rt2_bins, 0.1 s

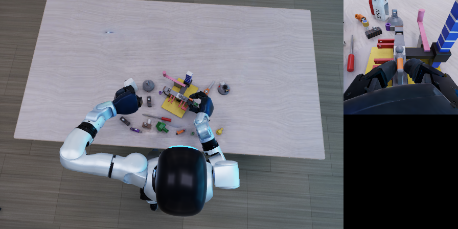R 319 -48 74, 42 76 -49, 88 -47 2, 10, tips -15 82 125, -14 99 123, -51 51 53. L 295 213 187, 71 17 -68, 4 -98 -20, 26, tips 2 66 126, 3 99 132, 43 43 56. Camera 31 27 996, 23 1 -97, 3 -100 0

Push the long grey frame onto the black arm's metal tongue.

0 128 128 128 128 127 128 198 128 128 128 128 128 128 128 128 128 128 128 128 128 128 128 168 128 128 128 128 128 128 128 128 128
